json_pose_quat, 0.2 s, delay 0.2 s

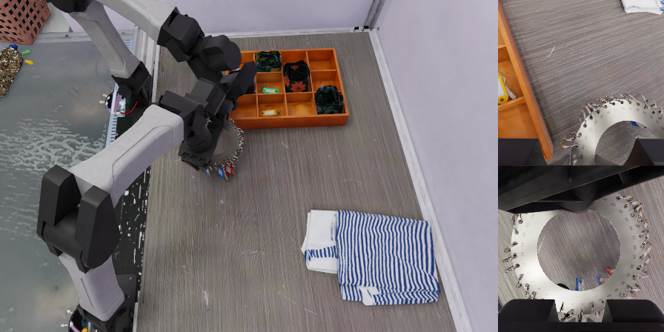R 199 14 93, 8 21 -97, 91 -41 -1, 13. L 254 150 91, 39 -36 -85, -42 -89 18, 26. Camera 291 -361 832, 3 45 -89, 100 -7 0
{"right": {"position": [0.199, 0.014, 0.093], "rotation": [0.067, -0.833, -0.540, -0.094], "gripper": 0.013}, "left": {"position": [0.254, 0.150, 0.091], "rotation": [0.143, 0.943, -0.185, 0.237], "gripper": 0.026}}

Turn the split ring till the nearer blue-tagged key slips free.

{"right": {"position": [0.200, 0.019, 0.093], "rotation": [0.072, -0.833, -0.538, -0.103]}, "left": {"position": [0.255, 0.153, 0.093], "rotation": [0.133, 0.943, -0.188, 0.238], "gripper": 0.000}}
